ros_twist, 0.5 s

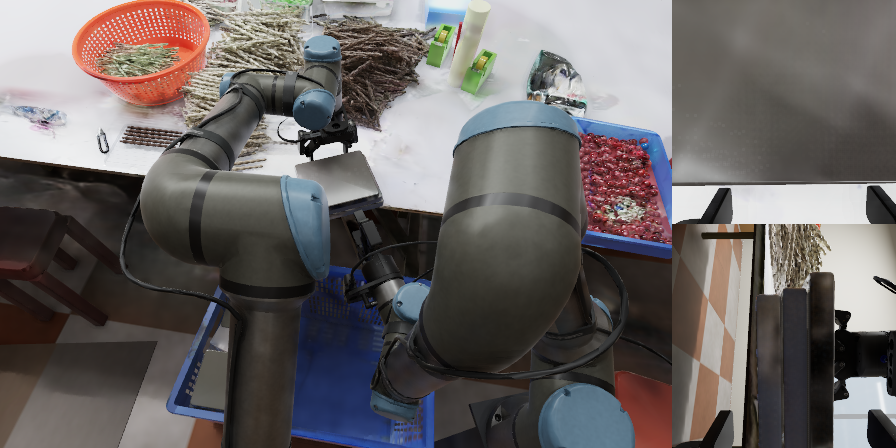R 499 -92 33, 98 18 1, -1 0 100, 87. L 707 -64 23, -9 -1 -100, -11 99 0, 88. Camera 11 48 844, 52 -10 -85, -18 -98 0

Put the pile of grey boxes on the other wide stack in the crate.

right_twist: {linear: {x: 0.000, y: 0.000, z: 0.000}, angular: {x: 0.00, y: 0.00, z: 0.00}}
right_gripper: {position: 0.088}
left_twist: {linear: {x: -0.008, y: 0.169, z: 0.271}, angular: {x: 0.01, y: -0.08, z: 0.14}}
left_gripper: {position: 0.088}
